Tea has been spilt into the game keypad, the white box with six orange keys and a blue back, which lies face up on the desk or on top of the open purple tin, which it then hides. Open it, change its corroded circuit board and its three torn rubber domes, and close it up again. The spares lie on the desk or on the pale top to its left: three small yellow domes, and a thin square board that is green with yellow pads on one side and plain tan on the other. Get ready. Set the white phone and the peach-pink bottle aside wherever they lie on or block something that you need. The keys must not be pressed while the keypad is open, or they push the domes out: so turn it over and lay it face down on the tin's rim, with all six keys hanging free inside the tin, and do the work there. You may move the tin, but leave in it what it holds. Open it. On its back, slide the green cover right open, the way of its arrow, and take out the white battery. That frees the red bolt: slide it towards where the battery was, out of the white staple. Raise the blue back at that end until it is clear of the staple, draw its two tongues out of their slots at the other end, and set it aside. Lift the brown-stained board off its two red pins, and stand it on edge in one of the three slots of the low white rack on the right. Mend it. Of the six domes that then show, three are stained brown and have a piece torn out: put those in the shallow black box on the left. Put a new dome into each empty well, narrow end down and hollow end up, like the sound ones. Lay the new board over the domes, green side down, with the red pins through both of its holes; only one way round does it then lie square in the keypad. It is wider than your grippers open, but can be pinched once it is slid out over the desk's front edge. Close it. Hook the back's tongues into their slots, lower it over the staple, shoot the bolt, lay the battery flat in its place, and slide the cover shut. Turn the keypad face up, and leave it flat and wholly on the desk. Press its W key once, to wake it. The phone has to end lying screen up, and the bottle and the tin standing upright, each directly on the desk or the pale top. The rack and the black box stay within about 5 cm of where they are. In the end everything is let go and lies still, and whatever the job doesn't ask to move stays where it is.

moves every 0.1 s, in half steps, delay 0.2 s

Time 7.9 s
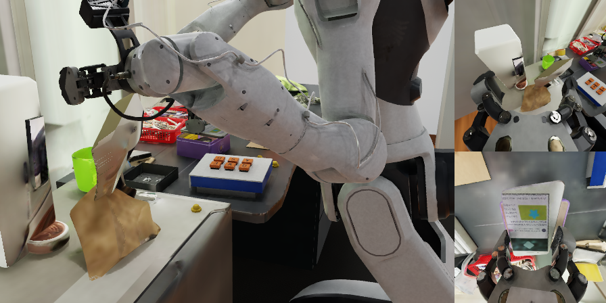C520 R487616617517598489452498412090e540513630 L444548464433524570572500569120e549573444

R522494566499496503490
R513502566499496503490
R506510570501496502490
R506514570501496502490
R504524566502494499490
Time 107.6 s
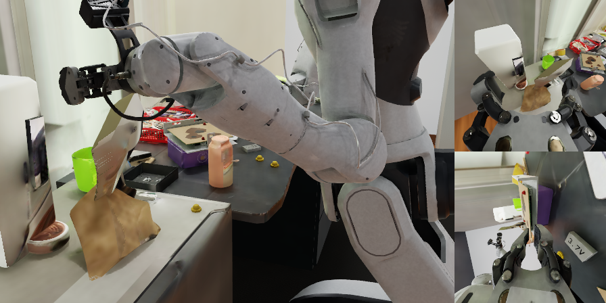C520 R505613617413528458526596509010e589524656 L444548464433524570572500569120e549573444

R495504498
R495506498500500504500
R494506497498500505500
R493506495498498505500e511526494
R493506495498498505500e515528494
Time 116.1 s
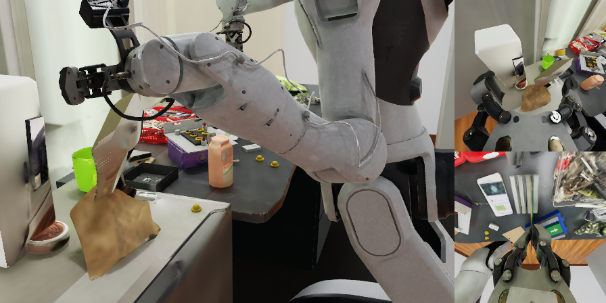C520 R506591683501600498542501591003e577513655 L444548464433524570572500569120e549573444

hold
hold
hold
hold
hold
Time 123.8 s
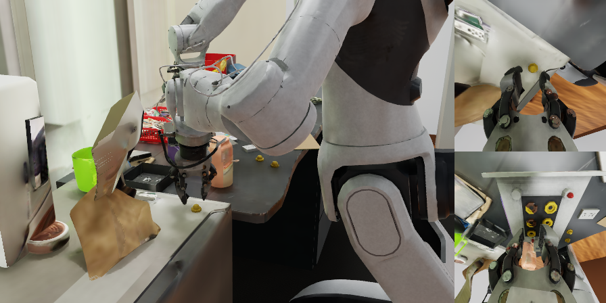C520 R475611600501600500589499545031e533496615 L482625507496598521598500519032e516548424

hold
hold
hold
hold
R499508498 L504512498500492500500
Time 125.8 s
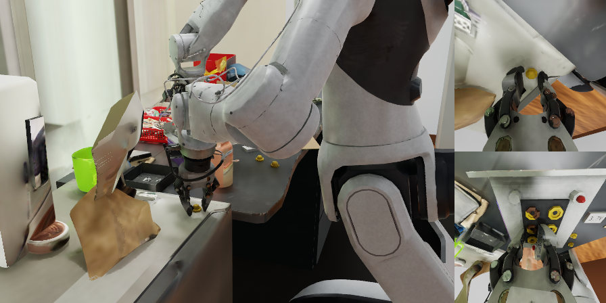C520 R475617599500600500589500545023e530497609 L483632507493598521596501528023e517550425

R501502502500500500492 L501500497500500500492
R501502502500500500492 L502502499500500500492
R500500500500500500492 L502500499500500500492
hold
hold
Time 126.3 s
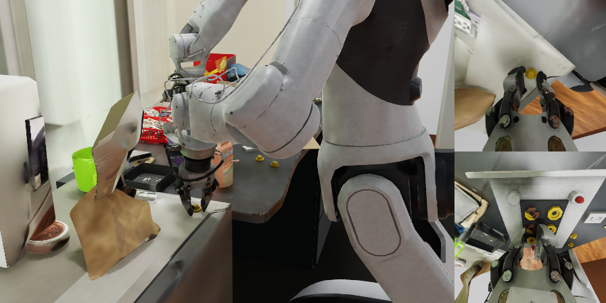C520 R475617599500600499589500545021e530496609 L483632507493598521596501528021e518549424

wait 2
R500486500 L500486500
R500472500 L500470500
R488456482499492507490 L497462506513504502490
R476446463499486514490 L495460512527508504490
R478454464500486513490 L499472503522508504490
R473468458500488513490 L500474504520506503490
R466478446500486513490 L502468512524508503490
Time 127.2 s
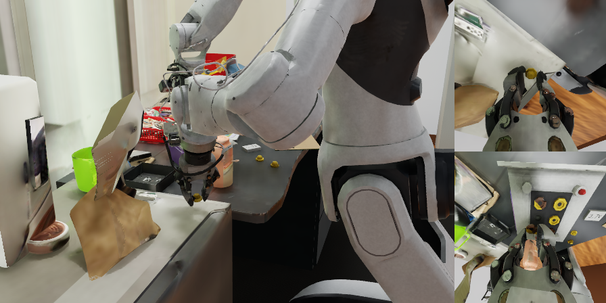C520 R472608596494600499586505550021e531491608 L484625508493595532597498525021e518544420

R463480436500486513490 L499466512523508506490
R461492437500486513490 L504468512522508504490
R460500438499486514490 L505468513524508503490
R461506437498486513490 L502468512524508503490
R464516438499486512490e486538491 L503470514524508503490
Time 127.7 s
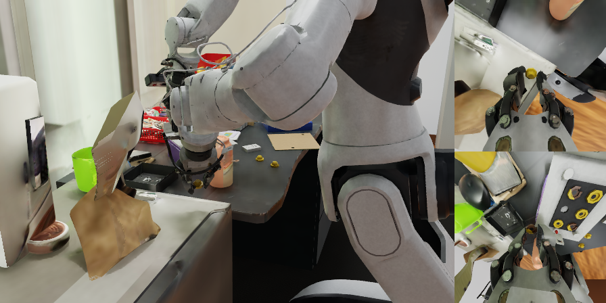C520 R463604582482598499578515560021e530489602 L484617511494585552598497518021e520534413

R463524440500486513490e486548496 L502468517524508503490
R468530437498488513490 L500470513522508504490
R469536442498488513490 L500470513522508504490
R471544445498486513490 L501472515524508503490
R472548452500486513490e492566489 L501472515524506503490
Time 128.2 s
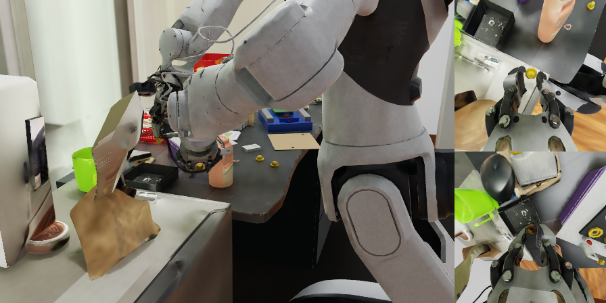C520 R453609567470595496568524569021e527499598 L486609516496570571599496509021e521527410

R479550461500488513490e495568498 L502472520527508504490
R489550467496490509490 L502472521527508504490
R493542479499492507490 L501476518522506502490
R494534489500496504490 L502482520524508503490
R500530496e504538507 L499486523527508504490e516546509
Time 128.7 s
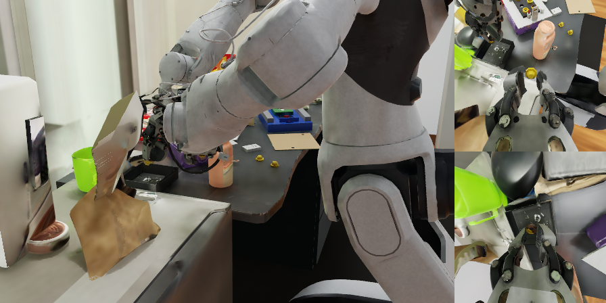C520 R447620558460591492556532576021e525512595 L487602521500552585600497501021e522527410

R500524500e504536512 L500492521522506502490e517546511
R503514496 L498494513512502501490
R501510497 L496498505
R500512500 L496496502
R499514498 L497496504
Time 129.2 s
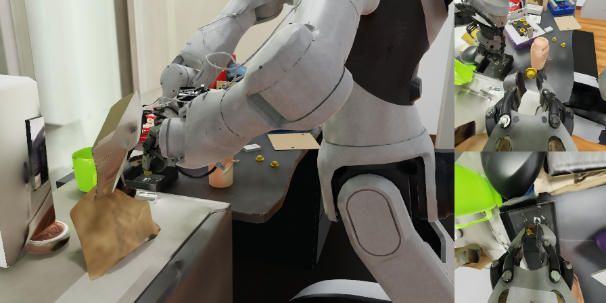C520 R447626557459591491555532577021e525519595 L487600525505538592600499495021e525534411

R501512497 L497496504
R501512497e504522507 L497496504
R499512498e505524509
R501508497
R501502497499500498515
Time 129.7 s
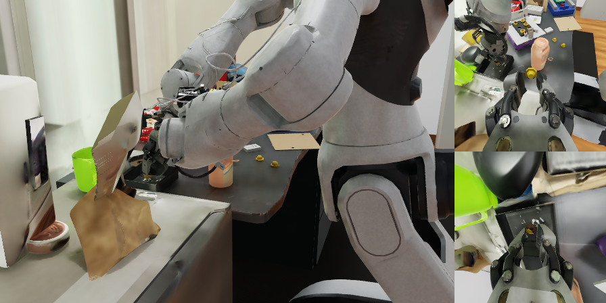C520 R447629557459591492554532578021e526523595 L487600525505537593600499495021e525535411

R500500500500500500515
R499498498500500500510
R501500497
hold
hold
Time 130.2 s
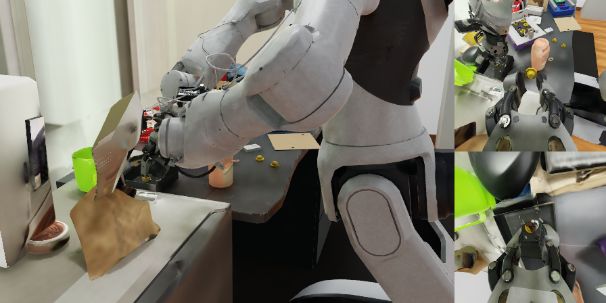C520 R447630557459591491555532577034e526523595 L487600525505537593600499495021e525535412

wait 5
R500470500
R500440500
R495450503
R510462506485492506500e510474561
R532460508470484507500e523472597
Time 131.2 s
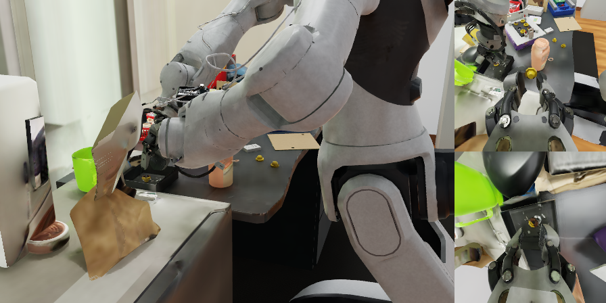C520 R447624557460591491555532577034e526519599 L487600525505537593600499495021e525535412

R542450518465486507500
R546446518468486508500
R534468513482490505500
R533468514482490505500
R545456512473486505500
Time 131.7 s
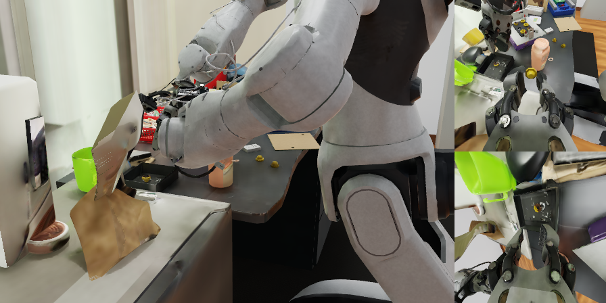C520 R456612559456582464542554572034e533512620 L487600525505537593600499495021e525535412

R536468519481492503500
R537466519481490506500e545500558 L507478517517502498490
R554452512470484507500e559504568 L512456535532506496490
R555450522467486506500 L511458546529508495490
R553450519470486507500 L511466549525506496490
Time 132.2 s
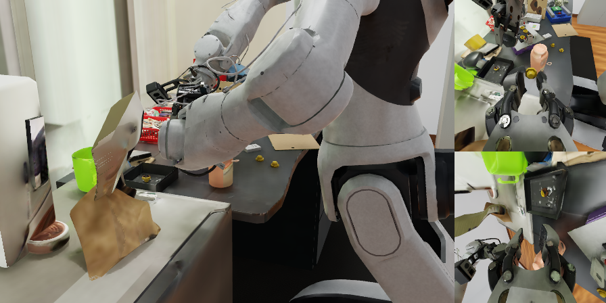C520 R465603561458571443531570564034e542509632 L488596528506529595600499494021e525537413

R535468515480492504500 L507476537519504497490
R537468514480492504500 L509480538519504497490
R550456512473486508500 L511474549523504497490
R537472514481490506500 L509480538517504498490
R537472514480490504500 L509480538517504498490
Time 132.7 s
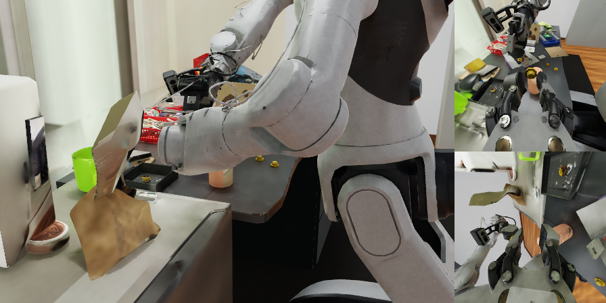C520 R477592564462551423519586548034e554510643 L490588539512508599599498488021e526548419

R550458512472486506500e547524527 L511474551523506497490
R534472513481494503500e538522520 L510482540517504498490
R530476509481494503500 L507484535514502497490
R536468503478488505500 L509482538519504497490e486522533
R531474511480492504500 L510484540519506497490e482520535
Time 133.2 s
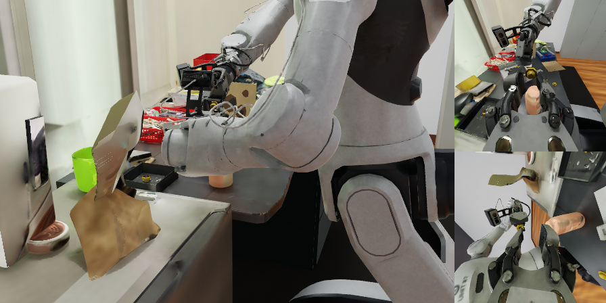C520 R488583567469533411511594531034e564514649 L493583549516491598599498484021e525557427

R517484507488496504500 L504494525509502500490
R513490502490496503500 L504494520508502498490
R511488499488494504500 L506492519511502499490
R510492501489496501500 L506494519511502499490
R509494500492498502500 L504496516508502498490
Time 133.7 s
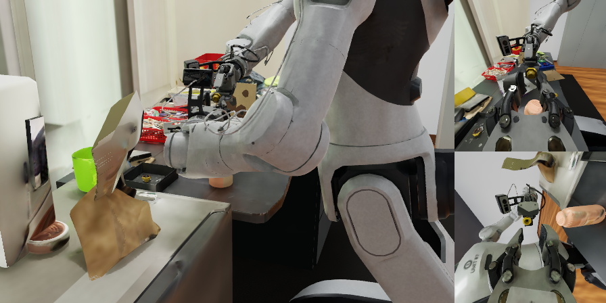C520 R494578568475519405505598518034e567517651 L494579557518479596598499481021e523561434

R506494499494498501500 L503496514506502499490e484500513
R507494501494496501500 L504496512506502499490e482498510
R504494500495498503500 L504498512
R504494500494498501500 L502498512504502500490
R506494499494498501500 L503496510506502499490
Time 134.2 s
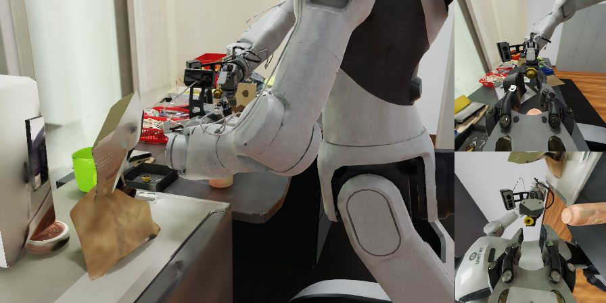C520 R496576568478512403503599512034e567519651 L495578561520472594598499479021e521563438

L503500505
hold
hold
hold
R497498490
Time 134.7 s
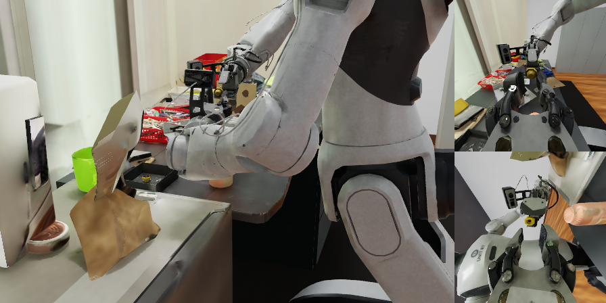C520 R497576568479509403502600509034e567520650 L496577562520470593598499478021e521564440

R494498481
R495498478
R497498481
R498498488
R498500488
R498502488
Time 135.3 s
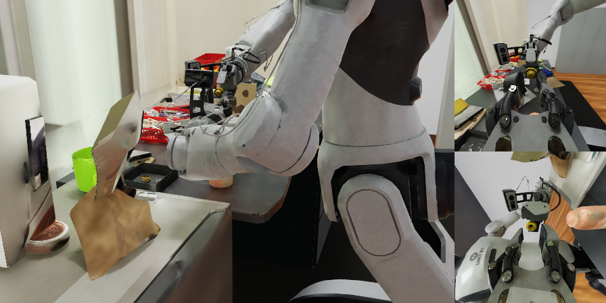C520 R495575564478509403502600509034e565520650 L496577562520470593598499478021e521564441

R500502487
R499502489
R500500491
R499500494500500500492
R501500497500498500492
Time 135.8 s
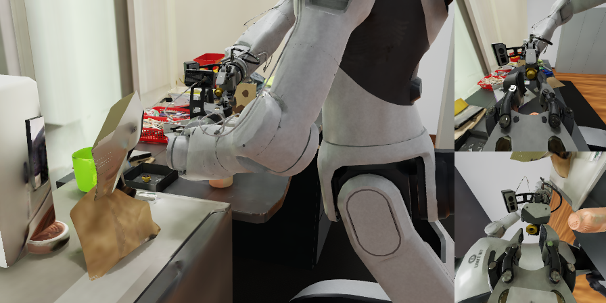C520 R495575562478509403502600509034e564520649 L496577562521470593598499478021e520564441

R501500497500498500484
R499500498500500500484
R499500498500500500486
R499498498500500500487
R499498498500500500492
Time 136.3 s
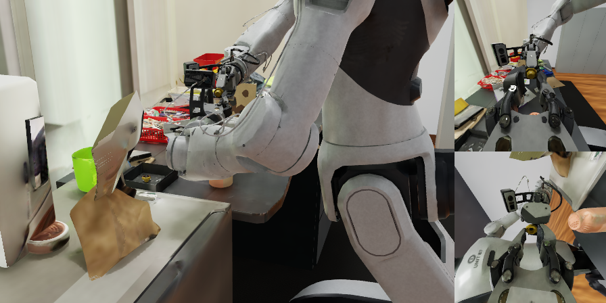C520 R495576561479509403502600509022e564520649 L496578562520470593598499478021e520564441

R499500498500500500492
R499500498500500500492
hold
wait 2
L500500500500500500514
L500500500500500500514
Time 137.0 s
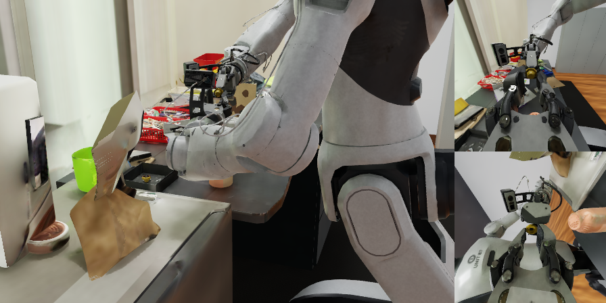C520 R495576561479509403502600509022e564520649 L496578562520470593598499478021e520564441

L501500502500500500510
hold
hold
hold
hold
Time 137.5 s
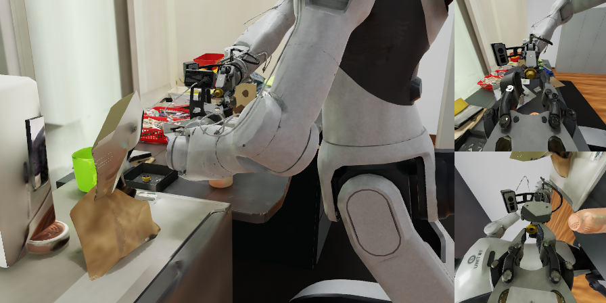C520 R495575561479509403502600509021e564520649 L496578562520470593598499478033e521564440

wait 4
R503498510 L497502490
R505498518 L495504482
R497502524508508489490 L504510482483496498500
R490506528516516475490 L513512486467490497500
R487506530517516473490 L528516496465490498500
R485512531518516474490 L538524507464492497500
R483520532520516473490 L540532515464492497500
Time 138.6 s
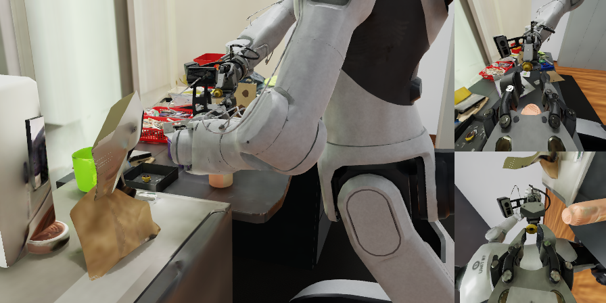C520 R494577566474519405515598516021e567516651 L497580560515484598599495484033e522561434

R483522532520516473490e515486506 L539532518464490497500
R481522533521516475490e509488504 L542536518466490496500
R479522532523514479490 L543536520466492496500
R478524530524514478490 L542536523463492495500
R479526529526514477490 L541532526466492496500
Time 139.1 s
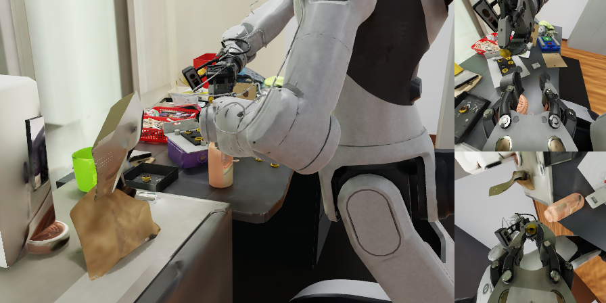C520 R489584576469547417545584531021e569510652 L507592564505523597599488498033e526560430

R480526531527512479490 L541534526467492497500
R479528532527512479490 L539536526466490496500
R477530533528514480490e475492488 L540534528466490496500
R478530530529512482490e472496486 L540536528466492496500
R476528527528512480490 L540536528466492496500
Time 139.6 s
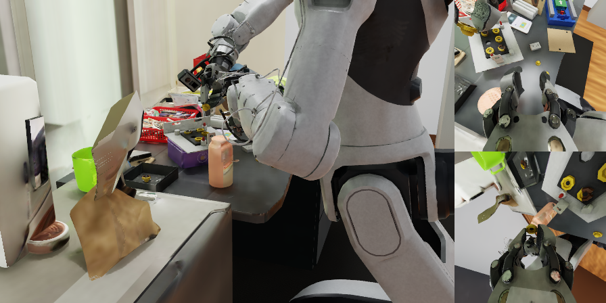C520 R485591583472570434564565541021e565505649 L515602569498552585598486511033e528566438

R477528528530512479490 L536538528466492496500e515536583
R477528528532510483490 L536540528466492496500e516532589
R477530528530510484490 L535542527464490497500
R479530528530510484490 L535544527464490497500
R480532527532510483490 L532542526467492497500
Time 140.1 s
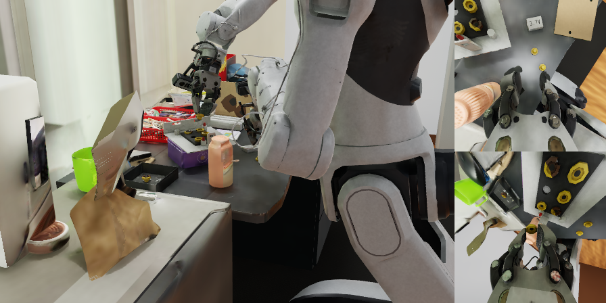C520 R480600591481589459579539547021e555503643 L524613575493578563596489524033e531575458

R489520513519504490490 L517526516480496497500
R491516512516502491490 L513522511483496498500
R492520518519506490490 L511528508477492499500
R491520512519506492490e462484455 L516524512478494498500e487492557
R493514508512504493490e468476458 L509518509486498499500e481492537
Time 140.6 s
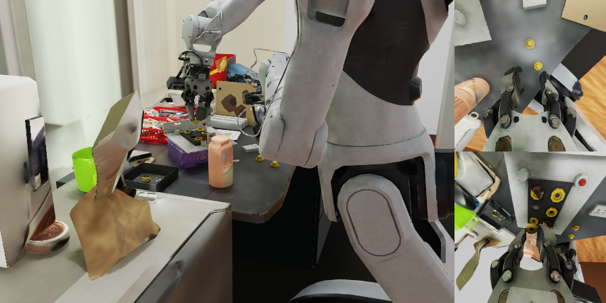C520 R477606597492598482586516548021e545502634 L531622579491592539594495534033e532576477

R492510515513502495490 L501516506489498501500
R493508513513502495490 L504516503488496499500
R497510506511502494490e476486463 L504516503488496499500
R497510504509502495490e475482459 L501514502488498499500e483490527
R495506512512502498490 L503514501488498499500e478488526
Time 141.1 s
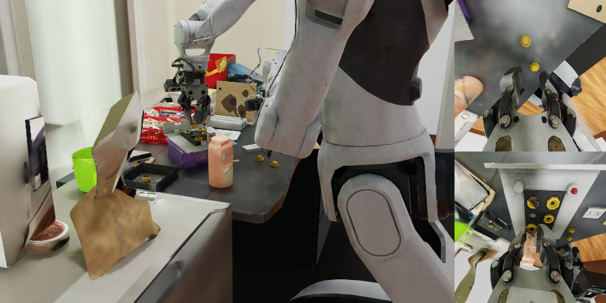C520 R476609598497600491588507547021e539500627 L533625581491595529593497537033e530575486

R494506510512502496490 L499512503489498501500
R497508506509502495490 L501512502491498500500
R496506502e487490471 L494506501
Re490486478 L496502500e485492506
R497498506 Le490496503
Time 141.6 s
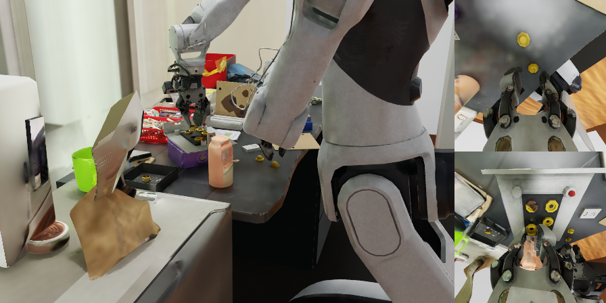C520 R475611599501600498589500545021e534499620 L534628581491597521592500539033e525572492

R497498504 L497502499
R498500501 L496504497
L496504497
hold
hold
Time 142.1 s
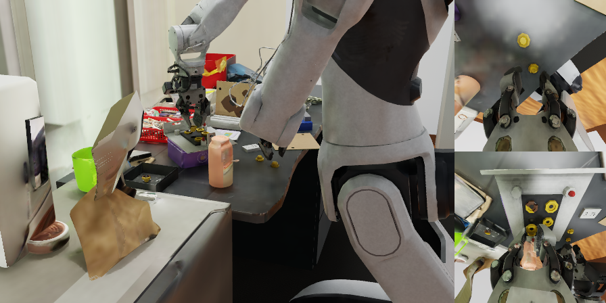C520 R475611599501600499589500545021e533498617 L533628581491598520592500539033e524571493

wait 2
R500506500 L504512500
R500512500 L509520500
R500516500 L512522498
R500514500e490494478 L512518501499498498500e488494507
R501512502e490490473 L508512502e481490508
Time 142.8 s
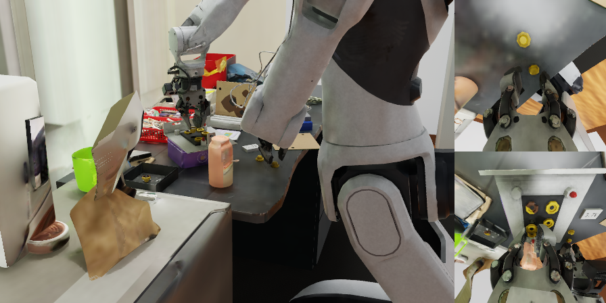C520 R475612599500600499589500545021e533498617 L534631581491598520592501539033e524572493

R499510507 L496508502
R498512505 L498510501
R500514500 L500510500
R502512499e493498483 L502508499e486492503
R502508499e492496481 L503506501e482490505
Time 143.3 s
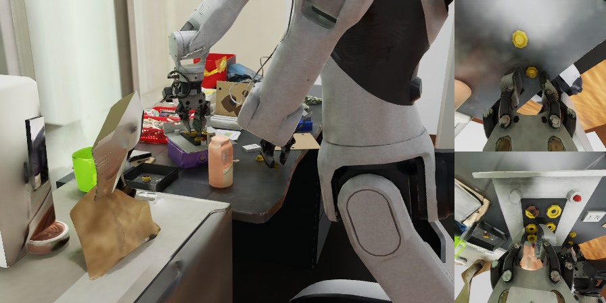C520 R475615600500600499589500545021e531498613 L535634581491598520592500540033e523571493

R500504504503500501514 L494504501499502503492
R499500503501500502511 L497502499501500502492
R500500500500500500508 L502502499500500500484
L504502498500500500484
L502502499500500500487
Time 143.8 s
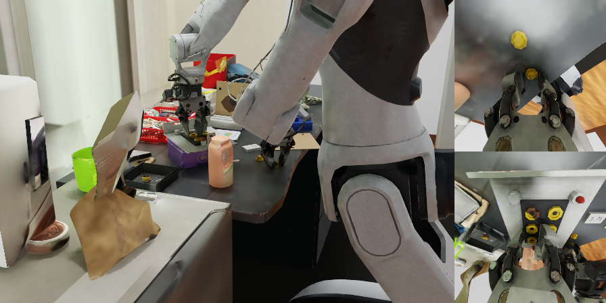C520 R475617599500600499589500545031e530498611 L535635581491598520592500540024e521570494

L502500499500500500487
L502500499500500500492
L502500499500500500492
L502500499500500500492
hold
